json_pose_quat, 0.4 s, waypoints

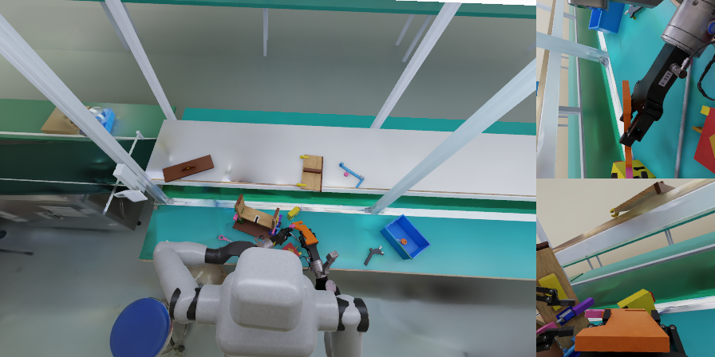R 329 -178 100, 93 34 13, 36 -85 -38, 48. L 317 -94 128, 55 -70 -45, -48 18 -86, 28. Camera 12 8 1196, 49 1 -87, 6 -100 2
{"right": {"position": [0.329, -0.178, 0.100], "rotation": [0.274, -0.660, 0.015, -0.699], "gripper": 0.048}, "left": {"position": [0.317, -0.094, 0.128], "rotation": [0.102, -0.385, 0.761, -0.513], "gripper": 0.028}}

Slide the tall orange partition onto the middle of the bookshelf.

{"right": {"gripper": 0.005}, "left": {"position": [0.296, -0.101, 0.105], "rotation": [-0.028, -0.510, 0.726, -0.460], "gripper": 0.029}}
